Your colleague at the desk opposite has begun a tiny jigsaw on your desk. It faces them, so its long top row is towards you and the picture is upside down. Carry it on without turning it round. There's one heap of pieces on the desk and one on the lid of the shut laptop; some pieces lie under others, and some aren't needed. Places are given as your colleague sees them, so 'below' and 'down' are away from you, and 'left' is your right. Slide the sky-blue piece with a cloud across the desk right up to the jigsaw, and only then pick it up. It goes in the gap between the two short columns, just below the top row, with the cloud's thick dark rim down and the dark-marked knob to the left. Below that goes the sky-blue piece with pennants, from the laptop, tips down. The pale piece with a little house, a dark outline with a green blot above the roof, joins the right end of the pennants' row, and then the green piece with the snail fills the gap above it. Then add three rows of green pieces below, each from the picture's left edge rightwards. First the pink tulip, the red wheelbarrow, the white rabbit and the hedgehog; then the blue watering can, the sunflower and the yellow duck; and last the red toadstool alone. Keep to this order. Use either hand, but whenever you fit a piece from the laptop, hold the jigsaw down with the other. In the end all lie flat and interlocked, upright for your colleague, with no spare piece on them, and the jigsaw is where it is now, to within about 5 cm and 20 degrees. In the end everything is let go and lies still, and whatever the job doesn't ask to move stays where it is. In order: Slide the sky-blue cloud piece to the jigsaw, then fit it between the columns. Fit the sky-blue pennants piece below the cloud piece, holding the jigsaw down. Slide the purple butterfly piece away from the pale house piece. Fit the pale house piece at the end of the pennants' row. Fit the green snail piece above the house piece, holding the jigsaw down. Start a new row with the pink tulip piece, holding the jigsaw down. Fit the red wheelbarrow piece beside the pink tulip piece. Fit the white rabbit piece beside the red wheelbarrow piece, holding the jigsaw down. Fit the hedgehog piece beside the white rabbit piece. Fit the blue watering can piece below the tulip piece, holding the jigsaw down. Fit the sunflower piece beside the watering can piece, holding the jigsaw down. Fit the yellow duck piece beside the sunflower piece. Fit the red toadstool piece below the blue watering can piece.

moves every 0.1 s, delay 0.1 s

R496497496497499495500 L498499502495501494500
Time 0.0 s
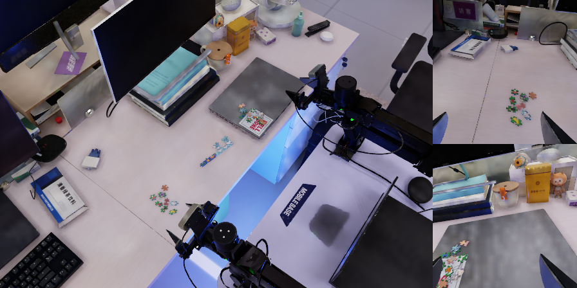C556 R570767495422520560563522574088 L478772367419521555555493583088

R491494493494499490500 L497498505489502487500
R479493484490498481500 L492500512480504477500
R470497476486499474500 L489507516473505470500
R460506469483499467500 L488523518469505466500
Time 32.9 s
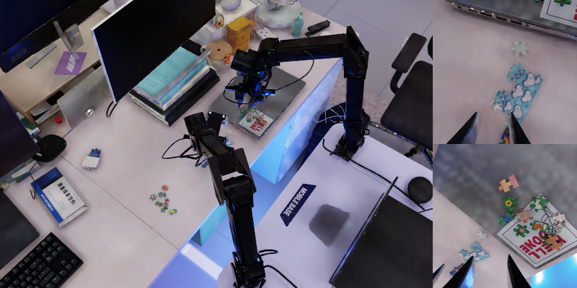C556 R529781482477597493597524507028 L500792447514584552594504467029

R523498529494447518500 L530515533465494509500
R520501522493452515500 L520517513473495506500
R513504512494464511500 L507511498484496503500
R508505505495474509500 L499506493492497502500
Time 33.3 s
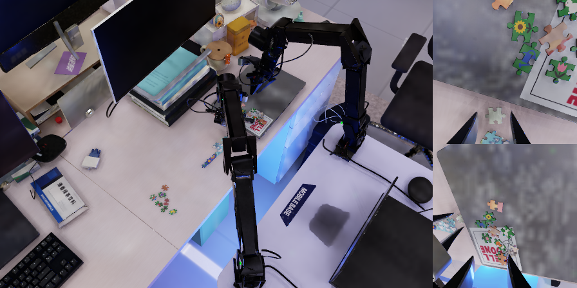C556 R536782496471590468572543555028 L513795464503598518595502469029

R502502499497486506500 L499500496
R498499498498493505500
R497497498498497504500
R497497498498499503500
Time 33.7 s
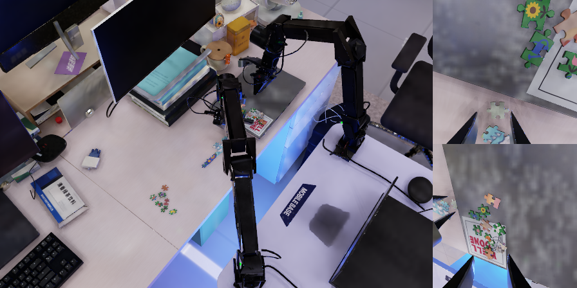C556 R537784497472588461560547564028 L512795462501599514596503471029

R497498498
R497498498
R498499499
hold
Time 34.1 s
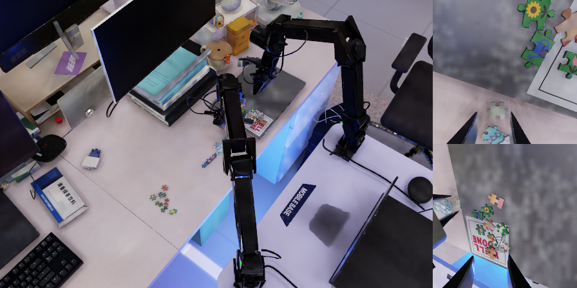C556 R536783497471587460559549564028 L512795462501599514596503471029

hold
hold
hold
L501501501
L502502501
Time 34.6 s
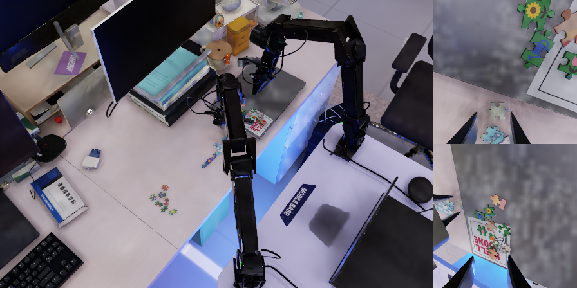C556 R536783496471587459559550564028 L512795462501599514596503471029

L502504500
L501505500
L500505501
L500505502
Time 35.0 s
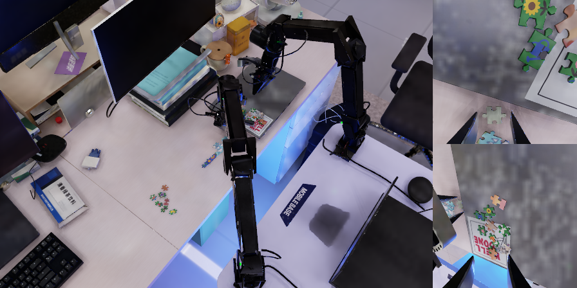C556 R536783497471587459559550564028 L513797462501599513596502471029

L500503501
hold
hold
hold
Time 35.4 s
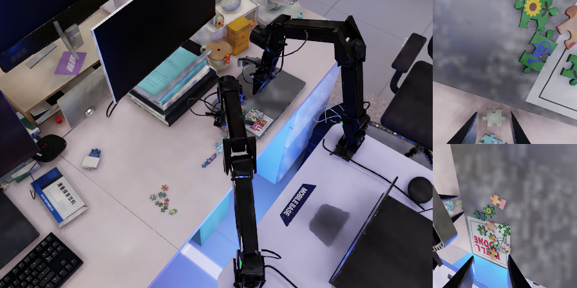C556 R536783496471587459559550564028 L513798462501599514596503471029

hold
hold
hold
hold
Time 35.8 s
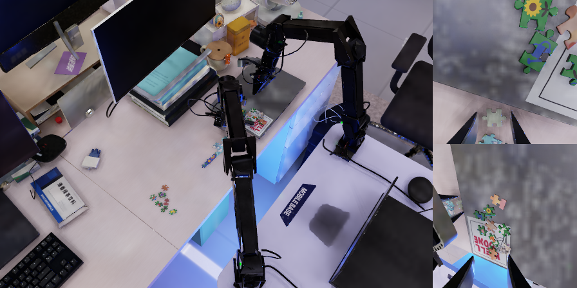C556 R536783496471587459559550564028 L513798462501599514596503471029

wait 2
L499501501501500500486
L500501501501500500486
L498501502501500500491
L497501502500500501495
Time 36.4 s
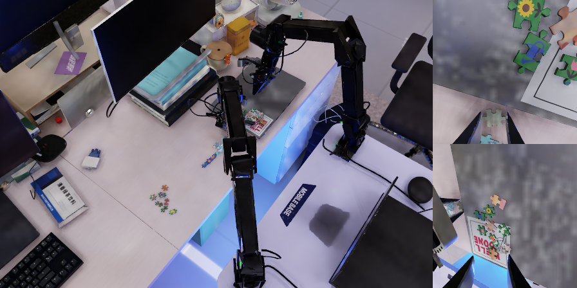C556 R536783496471587459559550564028 L513798462503599514596501471021

L497501501500500501495
L498501499500500501495
L498501499500500501505
L498501499
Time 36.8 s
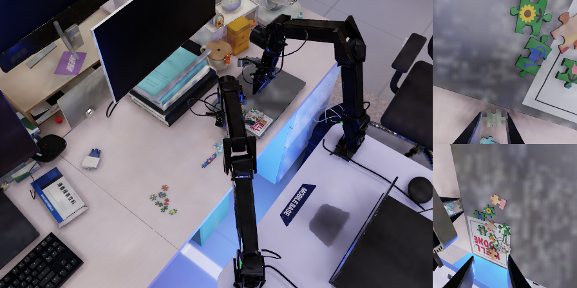C556 R536783496471587459559550564028 L513798463503599515596502471021

L498500499
L498501499
L498499499
L498497499
L498492499
L499487499
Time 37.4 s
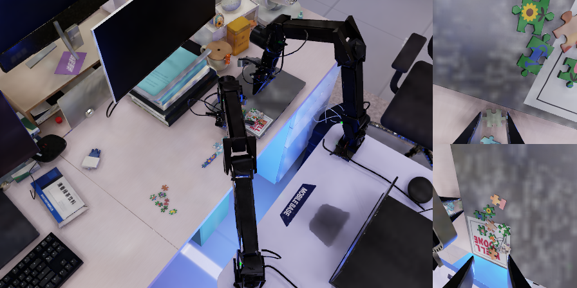C556 R536783496471587459559550564028 L513798463502599515596503471021

L500481498502500498500
L500477496505501496500
R498497498499500501500 L498469494512503493500
R496495495498500502500 L496461497520505490500
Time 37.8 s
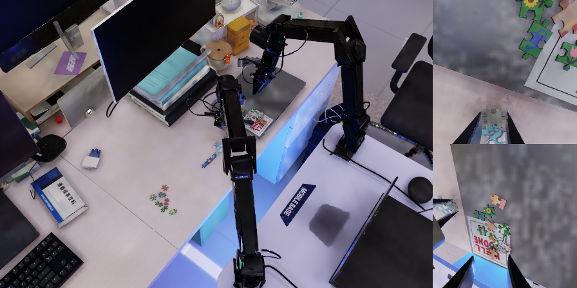C556 R536783496471586459559550564028 L512794460503599515596502471021

R491491489494500505500 L494458497527506487500
R487488485491500507500 L493459497530507486500
R482486479488500510500 L493460495534509485500
R479485475486500511500 L492460494537510484500
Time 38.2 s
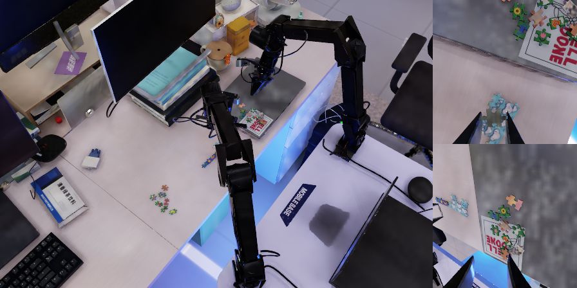C556 R532781493465581453555558560028 L507784454518589542594496467021

R476485472483500513500 L493460493539511482500
R474485469481500514500 L492460493540511482500
R473485467480500515500 L493461492540511483500
R471484466480500516500 L494462490540511484500
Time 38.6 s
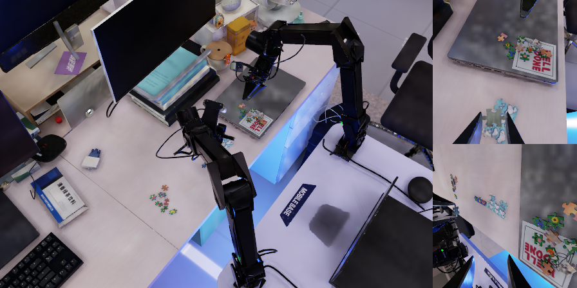C556 R524777482454563438544577545028 L501777448539557572590492457021

R470484466479500516500 L494464490538511485500
R470484467479500516500 L494466489535511486500
R470484469480500516500 L496471490530510488500
R471483470481500517500 L497476489526508490500
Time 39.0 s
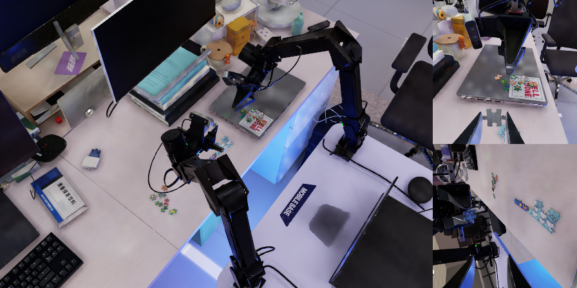C556 R513775468444536425529593523028 L497771444552514584585496448021

R472480473483500516500 L499480492519506493500
R474478475484500516500 L500483493514505496500
R478482480487500513500 L502488496507504498500
R482484482488500511500 L502492497503503500500
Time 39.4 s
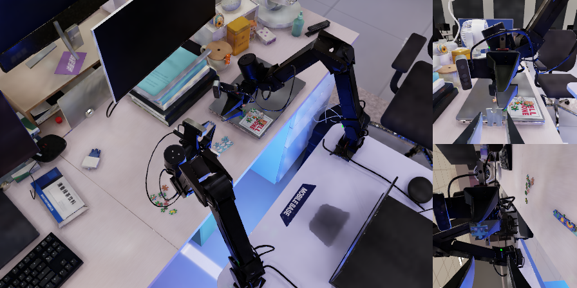C556 R503773457441509420512599502028 L496767443557491582582500443021

R487485489491501508500 L501495499
R490487493494502506500 L501497500
R493489498497503504500 L501497500
R495493500499503503500 L501497500
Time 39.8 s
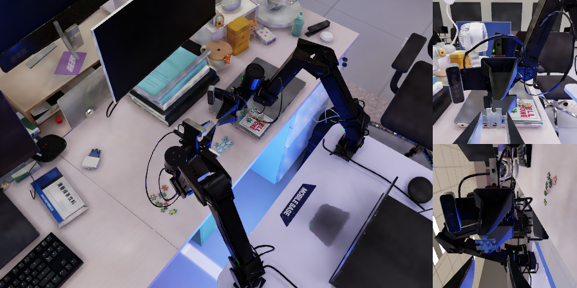C556 R499770452442497419505600492028 L496766442558490581581500442021

R496495501499502502500 L501498499
R497496501
R497496502
R497495502500502502500
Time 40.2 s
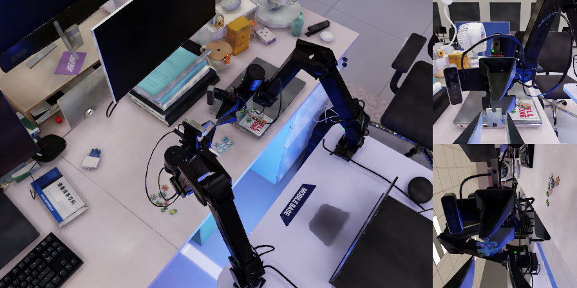C556 R499770452441496419504600491028 L496766442559490580581501441021

R497496501
R498498501
hold
hold
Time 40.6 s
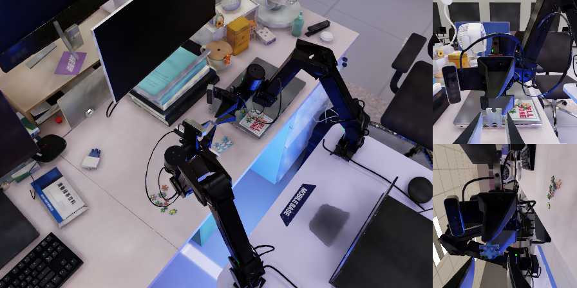C556 R498769452440495420503600491028 L496766442559490580581501441021

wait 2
R498498497
R497497493
R495497491
R495497492
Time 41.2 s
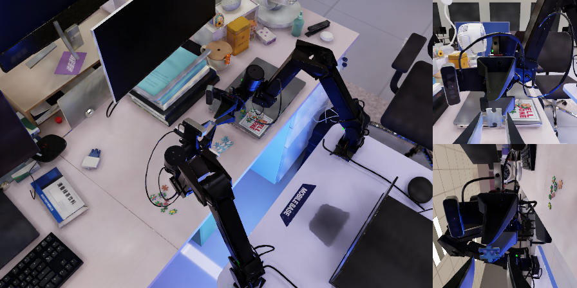C556 R497769450440495420503600491028 L496766442559490580581501441021

R496498496
R498499499
hold
hold
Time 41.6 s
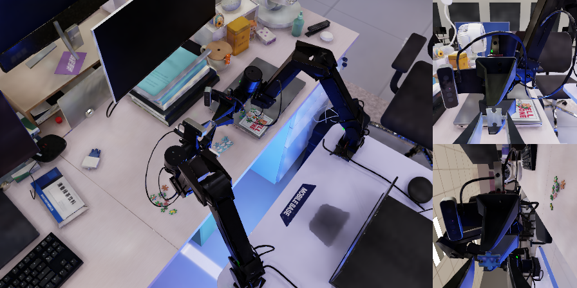C556 R496769449440495420503600491028 L496766442559490580581501441021

hold
hold
hold
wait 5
R501500500500500500484
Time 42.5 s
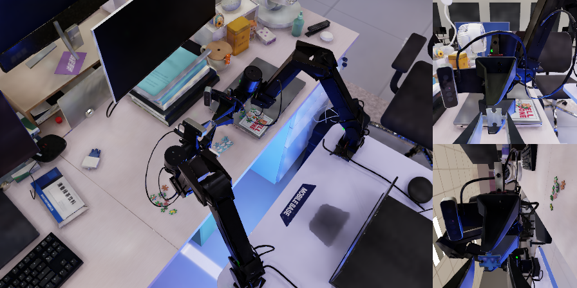C556 R496768449440495420503600491028 L496766442559490580581501441021

R501500500500500500484
R500500500500500500491
R500501500500500499495
R500501500500500499495
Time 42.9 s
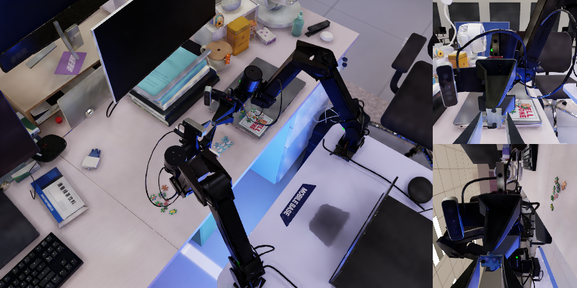C556 R496768449440495420502600492019 L496766442559490580581501441021

R500501500500500499495
R500501500500500500505
hold
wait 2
L500500501501500500514
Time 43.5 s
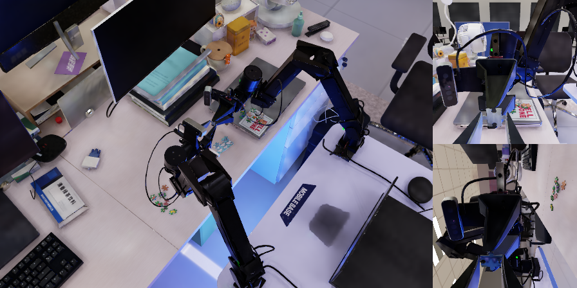C556 R496768449440495420503600492019 L496766442559490580581501441021

L500500501500500500507
hold
L500503500
hold
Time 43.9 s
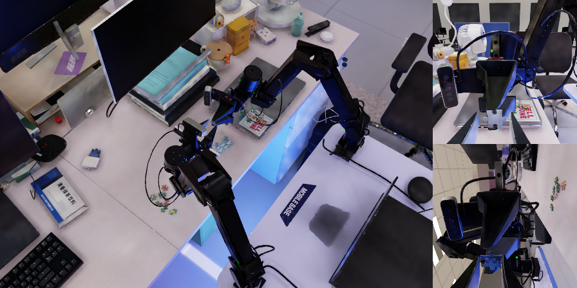C556 R496768449440495420502600492019 L496765442559490580581501441029

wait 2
L498501498
L497500496
R501500500502500497500 L495501492
R501500501505500495500 L493501489
R502500502515499497500 L495502492500500501500
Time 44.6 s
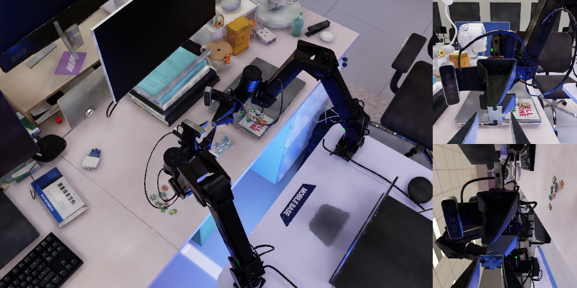C556 R496769449440497420505600493019 L495766441559490580581501441029

R503502503524498500500 L499504496498499502500
R505505504535495501500 L500508496494498503500
R507509505542493501500 L499510496492497505500
R513513505548488500500 L497516495489495507500
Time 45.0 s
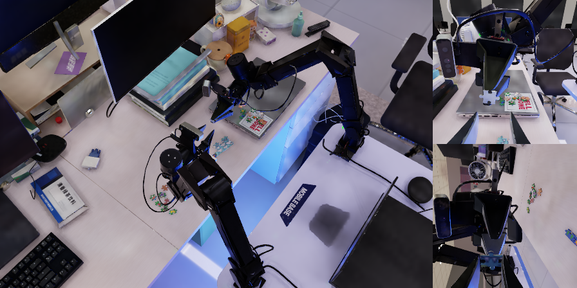C556 R495767452441523423505597525019 L494767438557495582582499442029

R516515505550483499500 L496522494487494507500
R518515507551477498500 L495526492485493509500
R518517509551473496500 L496528491484493509500
R519518510549467493500 L497529491483493510500
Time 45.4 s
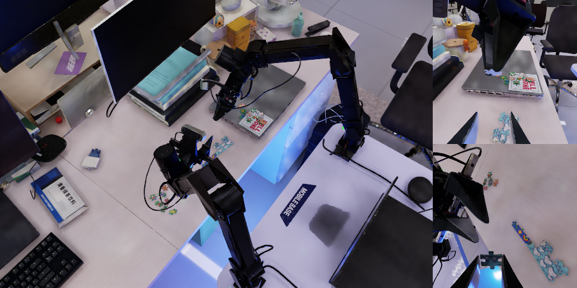C556 R497767456455568441494563577019 L493773435550514586587497450029

R518517512547463491500 L496530491482493510500
R518518512542460490500 L495530491482493510500
R519518513538458488500 L497529491483493510500
R517518512531455488500 L497528492485494509500
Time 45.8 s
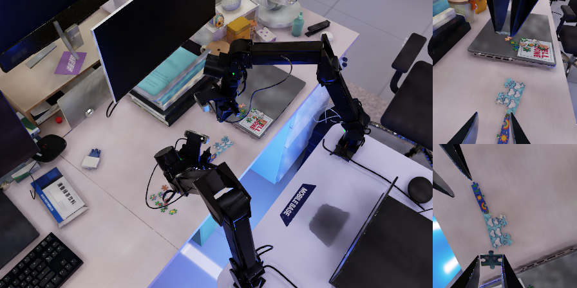C556 R500772458482595476457514589019 L491783431538539584592497460029

R515519511525454488500 L497528492486494509500
R512519508517454491500 L498527493487495507500
R510519505512454493500 L499525494489496506500
R506519502506454496500 L500519496493498504500
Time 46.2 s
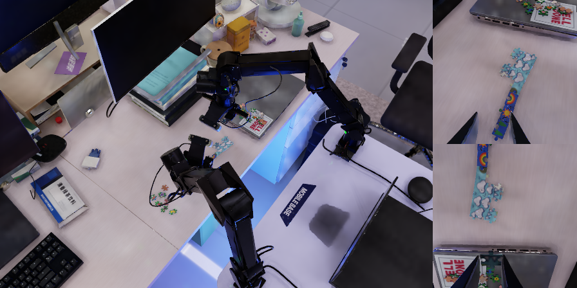C556 R503780459499600500416499554019 L490792428526557578595501467029

R503520499502455497500 L501516497495499502500
R500520496500456498500 L501509499
R498519494500457499500 L502504500
R497519491500460499500 L502502500
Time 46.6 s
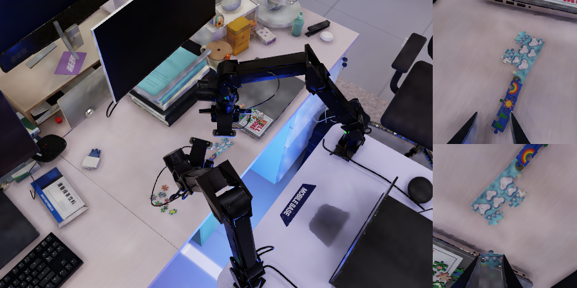C556 R505788456500600504400500503019 L489796427523563575595502470029

R496519489500462499500 L502501500
R496517489500465499500 L502501500
R496516489500467498500 L502501500
R497513490499472498500 L502501500
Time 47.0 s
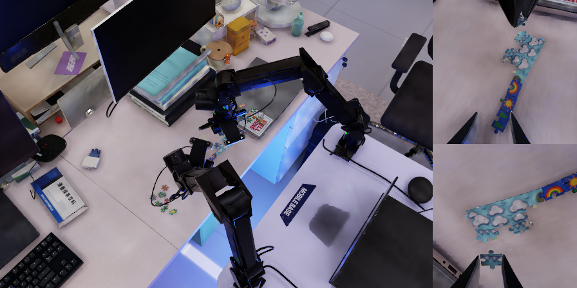C556 R504795452498600503409500460019 L489796427523563575595502469029

R498512491499476498500 L502500500
R499507492499486499500 L502500501
R500504493499494499500
R503502495
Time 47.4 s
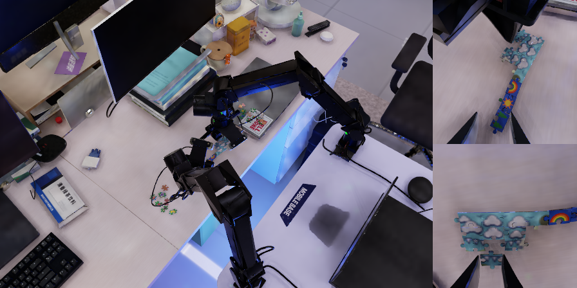C556 R503799450497600503421500439019 L490797427523563574595502469029

R504501497
R504500497
R505500497
R505500497
R504500497
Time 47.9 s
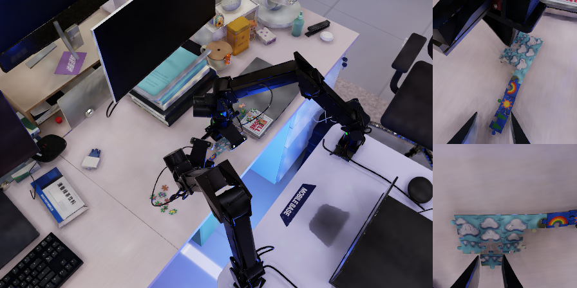C556 R503799449497600503421500439019 L490796427523563574595502469029

R503500498
hold
hold
hold
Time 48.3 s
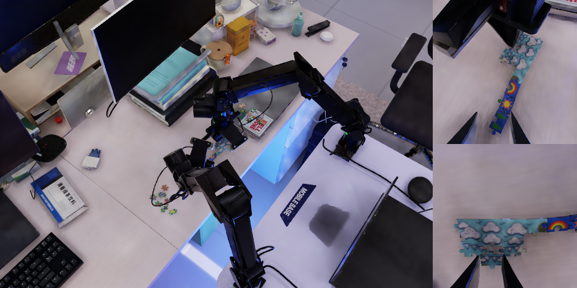C556 R504799449499600502421500438019 L490796427523562574595502469029

hold
L502503499499499500471
R501501500501499499500 L504507497498499501471
R501502500 L503508497498499501484
R500503500 L500506498
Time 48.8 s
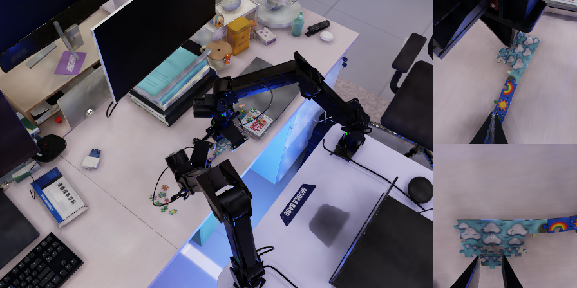C556 R505799448499600502422501438019 L491797427524563574595502468000

R499504500 L498504499
R499504501 L498504499
R499503501 L498505499
R499502501 L498504498
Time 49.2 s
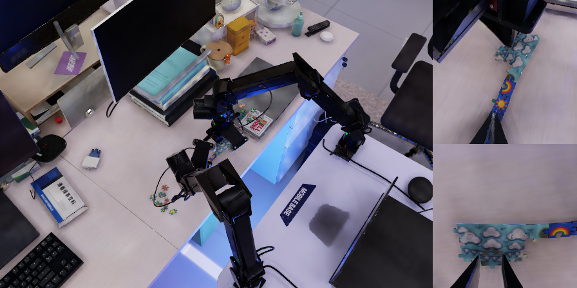C556 R505800448500600502422501437019 L491798427524563574595502468000

L498503498
L498503498
L498504498
L498504498
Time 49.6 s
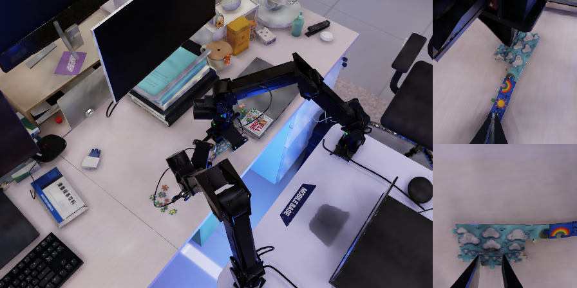C556 R505801448500600502422501437019 L491799427523563574595502468000

L498503498
L498502499
L498502499
L499502499
L498502499
L499501499
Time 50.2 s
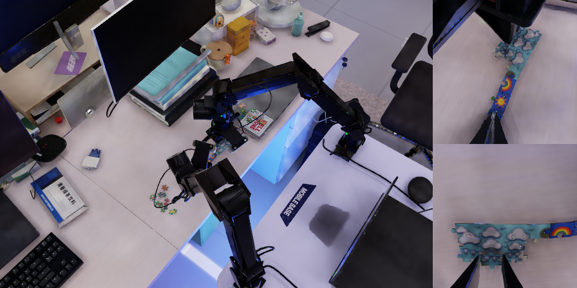C556 R505801448500600503422501437019 L491800427523564574595502468000

hold
hold
R500500501500500500507 L500501499
R499501501 L500502498499500499500
L500502498
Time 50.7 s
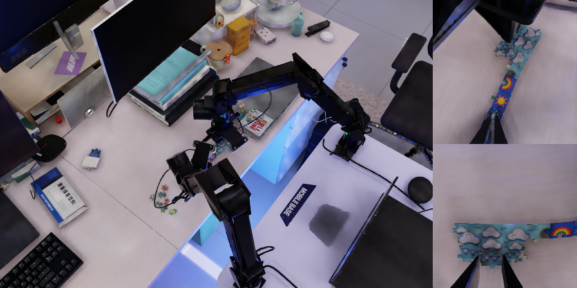C556 R505801448500600503422501437019 L491800427523564574595503469000

L501502499
L502501499
L502501499
L501501499
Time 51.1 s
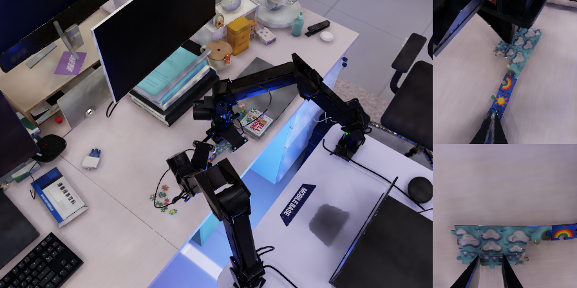C556 R505801448500600503422502437019 L491800427523564574595502469000

L501501499
hold
hold
hold
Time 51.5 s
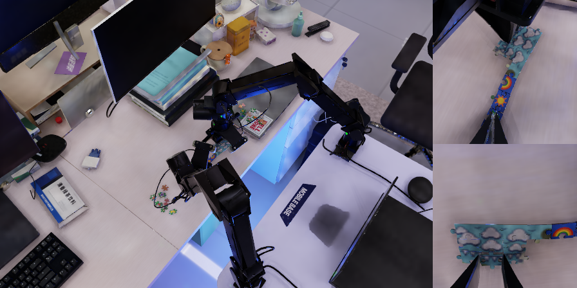C556 R504801449500600503422502437019 L491800427523564573595502469000

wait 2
L501501499
R500499500500501500500 L501502499
L501502499
L500501499
hold
L500502499
